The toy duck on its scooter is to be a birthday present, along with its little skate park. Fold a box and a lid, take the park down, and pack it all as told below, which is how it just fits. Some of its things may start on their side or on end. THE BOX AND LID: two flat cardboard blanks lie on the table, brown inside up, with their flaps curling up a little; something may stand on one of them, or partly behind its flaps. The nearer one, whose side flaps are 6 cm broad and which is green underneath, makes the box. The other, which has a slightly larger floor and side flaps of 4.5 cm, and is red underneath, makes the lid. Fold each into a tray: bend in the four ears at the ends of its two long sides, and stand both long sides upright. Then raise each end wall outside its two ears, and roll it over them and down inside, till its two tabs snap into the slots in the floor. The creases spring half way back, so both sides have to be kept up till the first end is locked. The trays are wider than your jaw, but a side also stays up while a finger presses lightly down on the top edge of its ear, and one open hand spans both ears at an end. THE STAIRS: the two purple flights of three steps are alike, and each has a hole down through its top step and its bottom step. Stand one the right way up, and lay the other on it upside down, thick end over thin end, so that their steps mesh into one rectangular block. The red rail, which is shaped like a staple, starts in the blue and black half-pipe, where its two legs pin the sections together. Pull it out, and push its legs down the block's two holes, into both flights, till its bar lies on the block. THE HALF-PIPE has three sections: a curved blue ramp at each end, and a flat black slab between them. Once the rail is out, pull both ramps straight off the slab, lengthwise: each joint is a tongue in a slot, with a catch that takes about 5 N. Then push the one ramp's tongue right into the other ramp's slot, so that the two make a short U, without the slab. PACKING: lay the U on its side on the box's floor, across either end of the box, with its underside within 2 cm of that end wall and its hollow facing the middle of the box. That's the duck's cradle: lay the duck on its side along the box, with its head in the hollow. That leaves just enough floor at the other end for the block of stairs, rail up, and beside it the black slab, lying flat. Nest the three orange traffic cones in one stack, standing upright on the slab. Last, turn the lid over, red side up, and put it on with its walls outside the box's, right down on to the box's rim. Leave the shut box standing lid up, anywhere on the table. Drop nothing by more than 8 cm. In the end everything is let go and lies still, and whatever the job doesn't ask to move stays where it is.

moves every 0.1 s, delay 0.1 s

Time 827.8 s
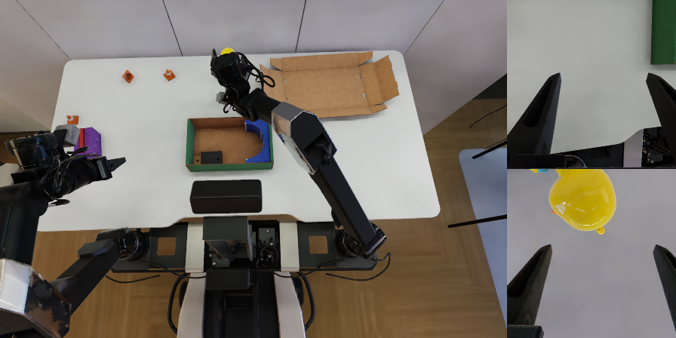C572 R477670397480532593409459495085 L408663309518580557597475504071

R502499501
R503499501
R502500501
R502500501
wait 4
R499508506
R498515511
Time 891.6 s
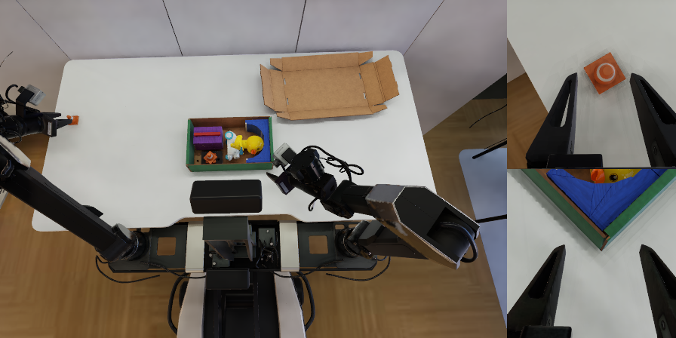C572 R513689316447567552569498573062 L348696357528576559590500457044

L504509504
L504508505499499500500
L504507504
L504504503500500500460
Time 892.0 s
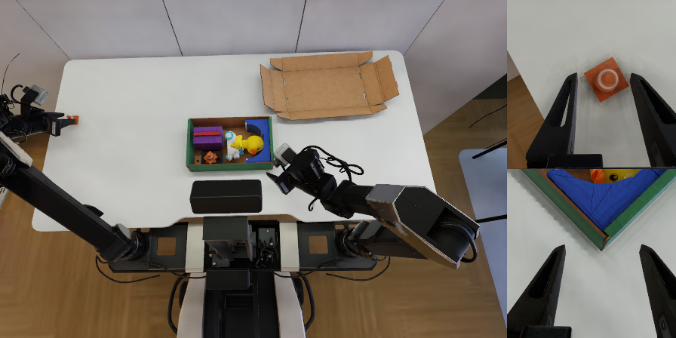C572 R513689316447567552569498573062 L349698359527576558591500458044

L502503501500501500460
L501502500500501500470
L501501500500500499485
L501501500500500499485
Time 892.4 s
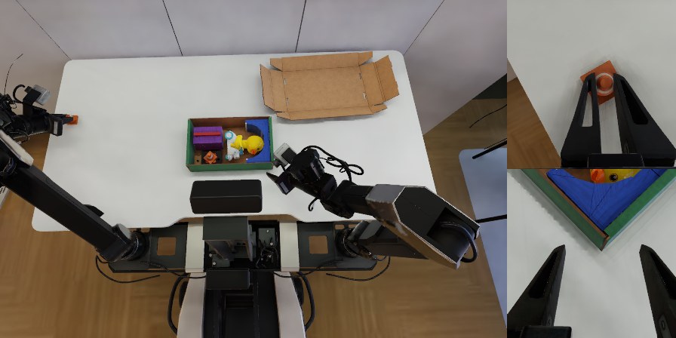C572 R513688316447567552569498573062 L349699359527576559591500458016

L501501500500500500485
hold
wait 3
L510482497500503500490
L519462494500507500490
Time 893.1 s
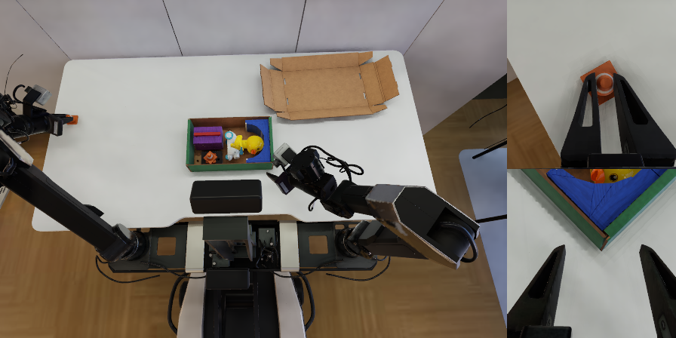C572 R513688316447567552569498573062 L350699359528577558590500457016

L533455491500513500490
L539456491503518502490
L539467490502517501490
L534473491502514500490
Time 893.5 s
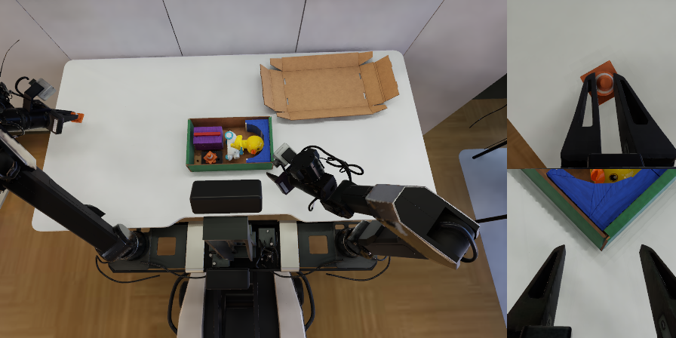C572 R513688316447567552569498573062 L363687355539577550580498441016

L530475492502513501490
L531477491502513501490
L532478491502513501490
L532479491502513501490
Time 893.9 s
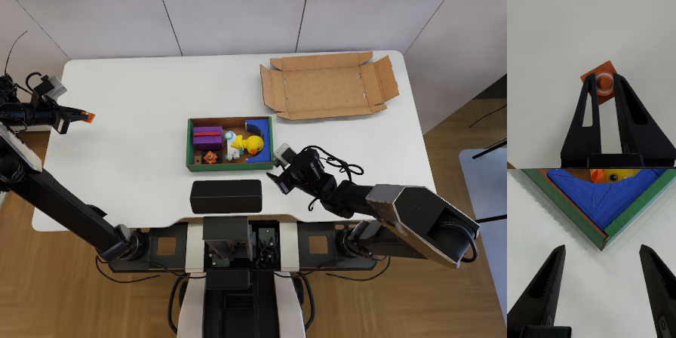C572 R513688316447567552569498573062 L376679351548577542568498427016

L533482490502513501490
L535485489502514500490
L534488489501513500490
L535492489501513500490
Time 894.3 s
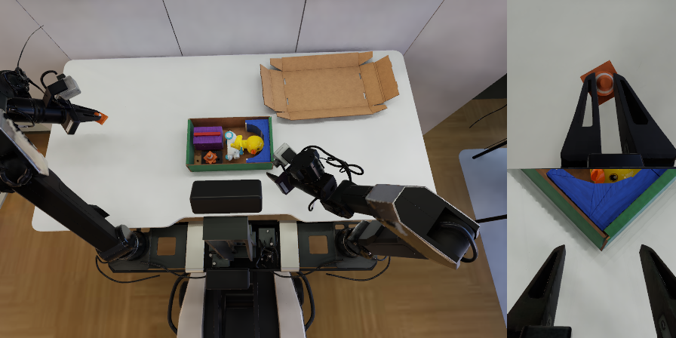C572 R513688316447567552569498573062 L389674348555577533553499415016

L536494488501514500490
L536495488501513500490
L536495488501513500490
L537496487502514500490
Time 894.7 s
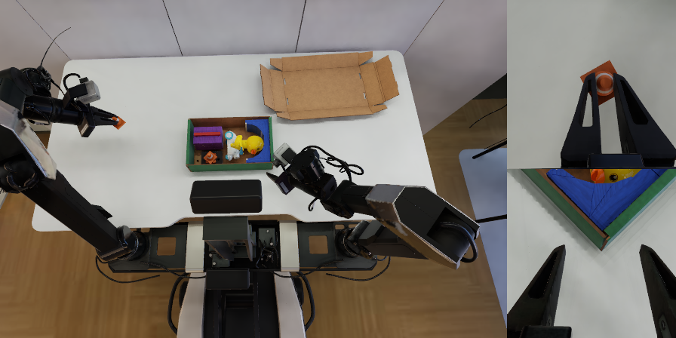C572 R513688316447567552569498573062 L403673343560577522537498407016

L536496488502514500490
L536496488502514500490
L536496488502514500490
L536497488501514500490
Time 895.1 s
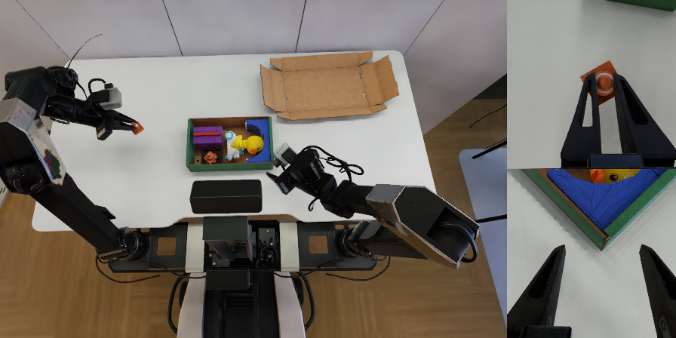C572 R513688316447567552569498573062 L417673339564576511519498402016

L536498488502514500490
L536500488502514500490
L535500488502514500490
L535501488501514500490
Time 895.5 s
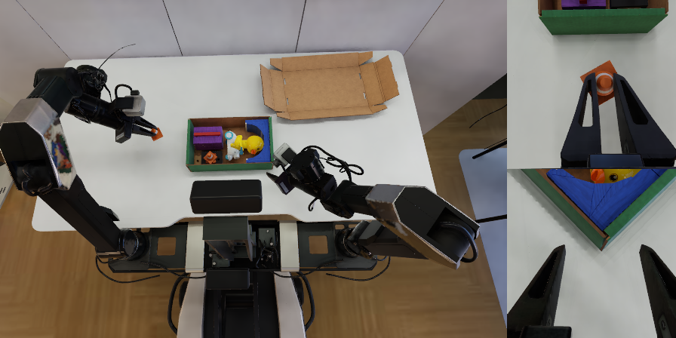C572 R513688316447567552569498573062 L431674334565576499500499400016

L535503488501514500490
L534505489501514500490
L534507489501514500490
L535507489501514500490
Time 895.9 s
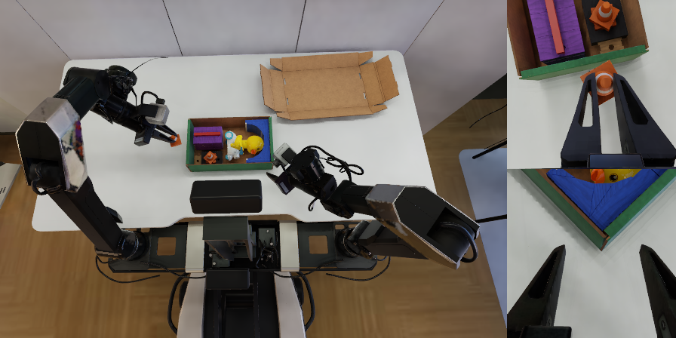C572 R513688316447567552569498573062 L445675330563576487481499402016

L532506490501513500490
L521504495501508500490
L517503497501506499490
L517502496501506499490
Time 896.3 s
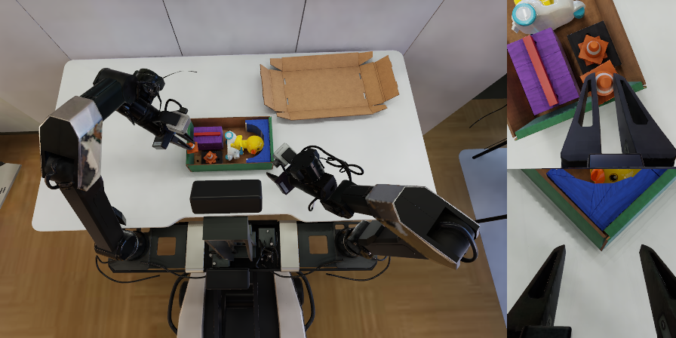C572 R513688316447567552569498573062 L455678326561576478467499406016

L517502496501507500490
L515501497501506500490
L511501498501504500490
L509501498500503499490
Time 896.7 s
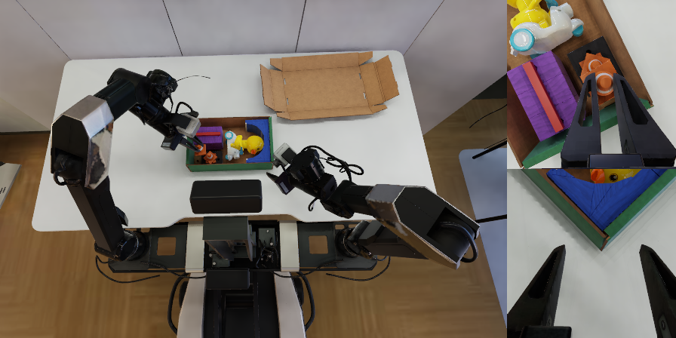C572 R513688316447567552569498573062 L461679325559576474460500408016

L508500499501503499490
L508500500501503500490
L508500499501503500490
L508500499501503500490
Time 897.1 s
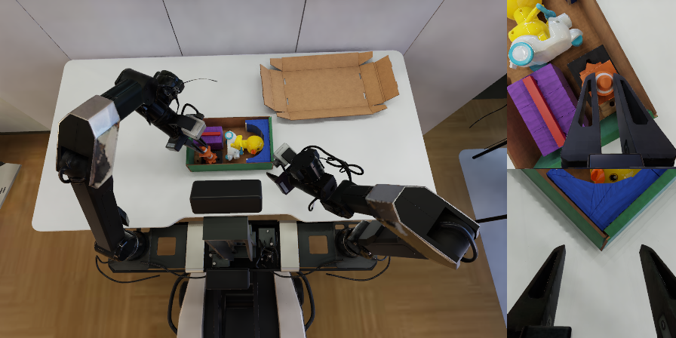C572 R513688316447567552569498573062 L464680324558576472456500410016

L505500500
L502499501
hold
L500498501
